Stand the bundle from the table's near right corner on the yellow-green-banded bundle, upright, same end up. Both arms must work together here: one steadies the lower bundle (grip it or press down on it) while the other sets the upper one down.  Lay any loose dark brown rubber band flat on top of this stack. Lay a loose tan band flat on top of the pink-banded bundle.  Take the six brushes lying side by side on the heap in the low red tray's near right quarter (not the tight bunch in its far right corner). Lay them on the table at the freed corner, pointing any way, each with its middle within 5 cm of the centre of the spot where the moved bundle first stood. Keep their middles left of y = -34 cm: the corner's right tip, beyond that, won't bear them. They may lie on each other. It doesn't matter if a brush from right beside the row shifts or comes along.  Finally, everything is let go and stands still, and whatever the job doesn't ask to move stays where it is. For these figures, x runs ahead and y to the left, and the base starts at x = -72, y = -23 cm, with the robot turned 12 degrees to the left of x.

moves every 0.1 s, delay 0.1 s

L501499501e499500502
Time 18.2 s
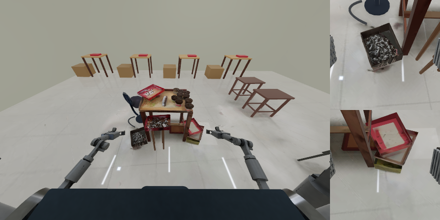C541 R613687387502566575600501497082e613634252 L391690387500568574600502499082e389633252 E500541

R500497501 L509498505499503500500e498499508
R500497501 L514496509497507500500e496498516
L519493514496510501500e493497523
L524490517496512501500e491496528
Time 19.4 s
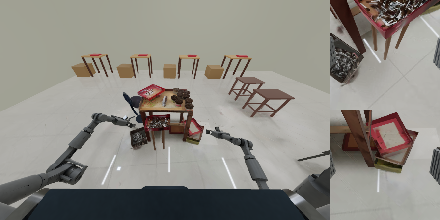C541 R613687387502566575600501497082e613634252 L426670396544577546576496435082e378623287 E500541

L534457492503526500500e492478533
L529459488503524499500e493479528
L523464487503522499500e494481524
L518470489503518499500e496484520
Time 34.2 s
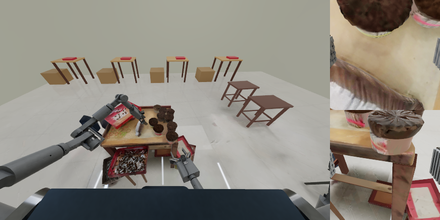C540 R518665332472537589595500530082e604625222 L456662399540591513537497407082e391601322 E500541

L506502504500499504500e512494505
hold
hold
hold
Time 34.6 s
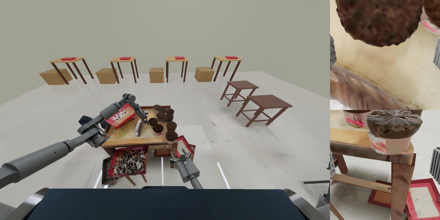C540 R518665332472537589595500530082e604625222 L459664401534593514539499408082e398598325 E500541

hold
L500502501500500500460
L499504501500500500460
L498504500500501500460
L499503500500501500460
L499503501500500500475
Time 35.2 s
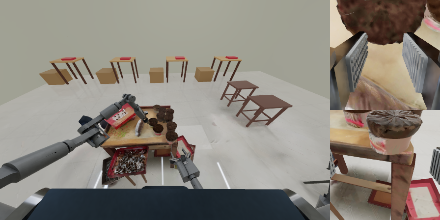C540 R518665332472537589595500530082e604625222 L458665401534593513538500408026e398598325 E500541

L498504501500500500489
L498504501
L499503500
L500503500
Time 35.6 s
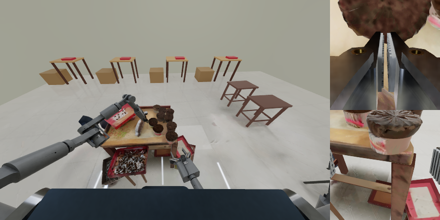C540 R518665332472537589595500530082e604625222 L457667402534593514538500408003e398598325 E500541

L500505500
L500504499
L500503499
L500504500
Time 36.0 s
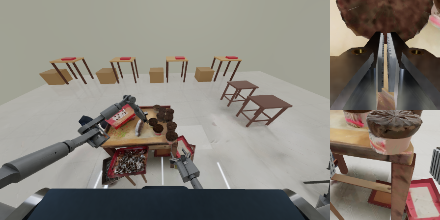C540 R518665332472537589595500530082e604625222 L458668402534593514538500408003e398598325 E500541

L500503500
L500503500
L500505500
L500500500
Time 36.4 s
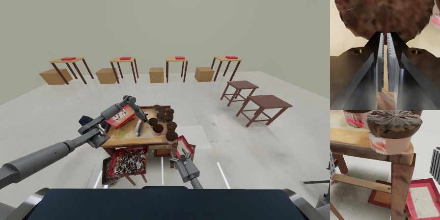C540 R518665332472537589595500530082e604625222 L458669402534593514538500408003e399598325 E500541

L500500500
L499503500
L500500499
L499499499
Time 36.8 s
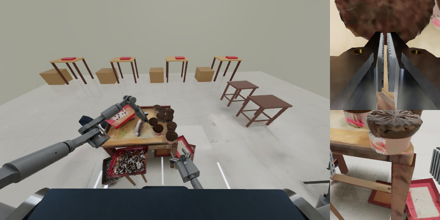C540 R518665332472537589595500530082e604625222 L459669403535593515538500407003e399598325 E500541

L499500499
hold
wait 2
R498504501499501500500e497501504
R493513505498503501500e491506516
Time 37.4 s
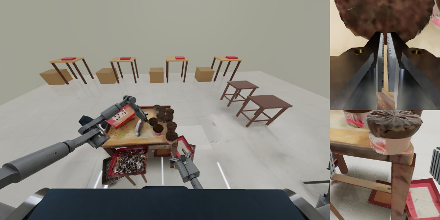C540 R518665332472537589595500530082e604626224 L458669403534593514538500407003e399598325 E500541

R487523510498505502500e484510531
R483528516498507502500e478512544
R484526521499509501500e472510552
R487519526502509499500e469506555
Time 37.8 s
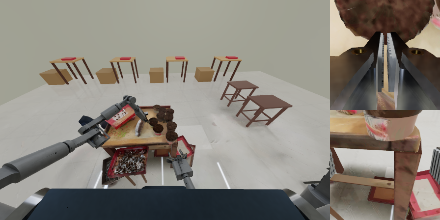C540 R514676337480540589598503520082e597629237 L458669403534593514538500407003e399598325 E500541

R491510530505509498500e470502553
R496500530508508498500e472498546
R498493526508506499500e479496535
R500493517505504499500e487497521
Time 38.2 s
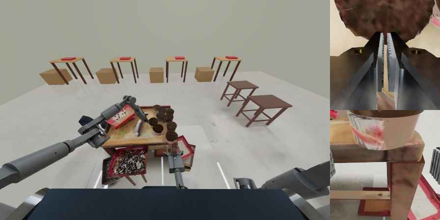C540 R513680348494533594600501506082e586630257 L458669402534593514538500407003e399598325 E500541

R499496506e495498508
R498499501
hold
hold
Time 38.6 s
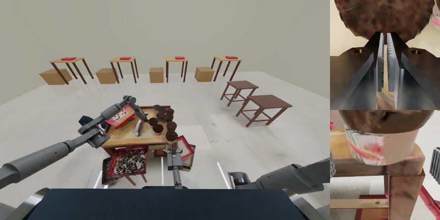C540 R512679351496530595600499504082e583629262 L458669402534593514538500407003e399598325 E500541

hold
R500502508
R499503515
R500502515
R500501511
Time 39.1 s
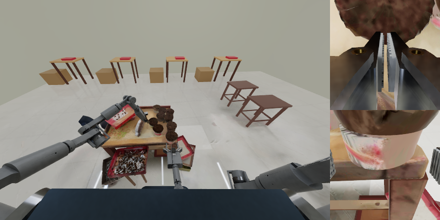C540 R512680355497530595600500504082e582629264 L458669402534593514538500407003e399598325 E500541

R500501509e501498513
R500501508e502498513
R498499507
R499500505
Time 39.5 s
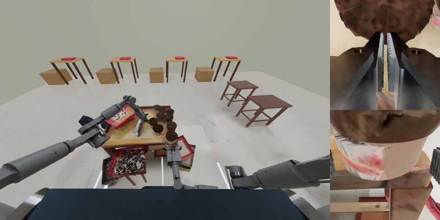C540 R512680359497530595600500504082e581628268 L458669402534593514538500407003e399598325 E500541

R500501505
R500501505
R500500505e502498510
R500500503e503498508
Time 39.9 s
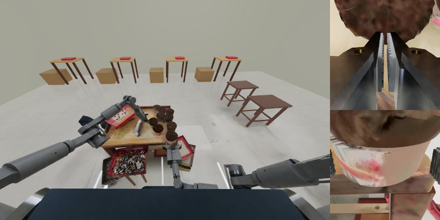C540 R512681361497531595600500504082e581628270 L458669402534593514538500407003e399598325 E500541

R499499502
hold
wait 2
R500499500500499501483
R501499500500499501483
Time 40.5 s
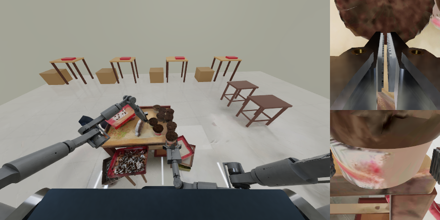C540 R512681361496531595600500504080e581628271 L458669402534593514538500407003e399598325 E500541

R501500500500500500487
R500500500500500500493
R500500500500500500493
R500500500500500500493
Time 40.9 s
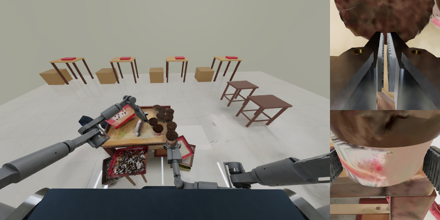C540 R512681361496531595600500504072e582628272 L458669402534593514538500407003e399598325 E500541

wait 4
R500476500
R500453500
R494457506500495500490
R489468512500490500490
R489470515500489500504e524493528
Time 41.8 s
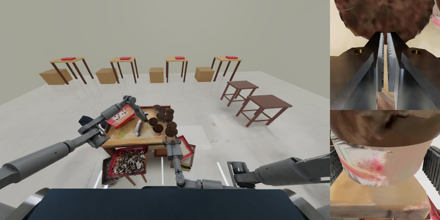C540 R510666363491532594600500510072e588628273 L458669402534593514538500407003e399598325 E500541

R489470516501489500500e523491532
R493481510501493500490
R499494503
R500499500500500500504
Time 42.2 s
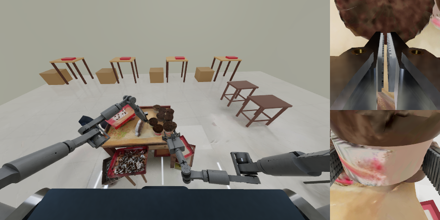C540 R506657368479531593598500522072e595626282 L458669402534593514538500407003e399598325 E500541

hold
hold
hold
hold
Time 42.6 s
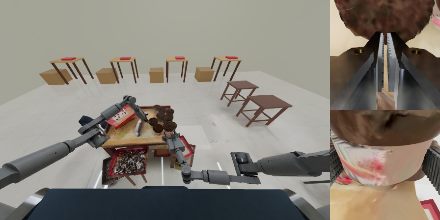C540 R507657368479532593598500522072e595625283 L458669402534593514538500407003e399598325 E500541

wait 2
R493500504501498500500e498498505
R476501512502493501500e495493517
R459502523504488502500e491486532
R450504533504484502500e486479543
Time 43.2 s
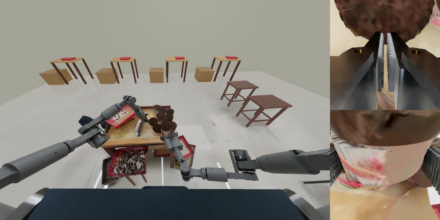C540 R499658371471530591596501530072e594623288 L458669402534593514538500407003e399598325 E500541

R450506541502483501500e484472549
R457503548501484499500e481466551
R469501551500487497500e482463546
R481498549499490497500e483464539
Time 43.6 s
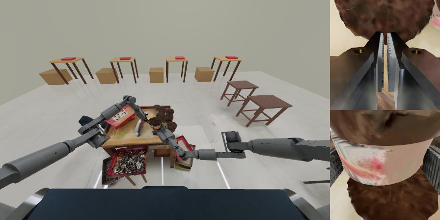C540 R479662388449528581585502552072e587612307 L458669402534593514538500407003e399598325 E500541

R490495542499494497500e487470529
R496494528500497498500e491481517
R499496511e497493506
R501499503
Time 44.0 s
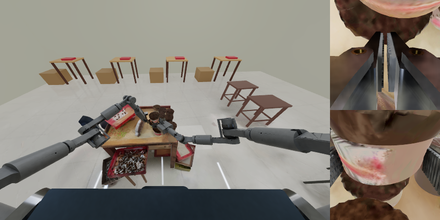C540 R475661403444531577581500559072e582601318 L458669402534593514538500407003e399598325 E500541

hold
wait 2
R499501501
R497503501
R497504502
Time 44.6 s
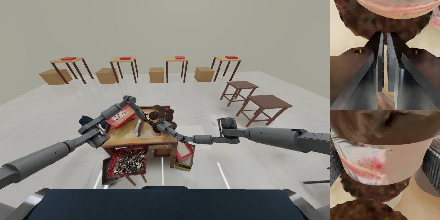C540 R475661403444531577581500559072e582601318 L458669402534593514538500407003e399598325 E500541

R497503501
R498503501
R497503502
R497503502
